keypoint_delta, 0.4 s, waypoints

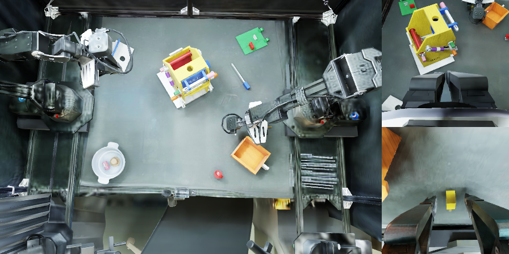R 285 1045 203, 31 95 1, -4 0 100, 32. L -201 738 311, 65 76 6, 11 -1 -99, 0. Camera 1064, 1 98 19, 100 -1 0

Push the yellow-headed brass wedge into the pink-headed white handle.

R500507498500500505499500496 L500500500500500500500500500
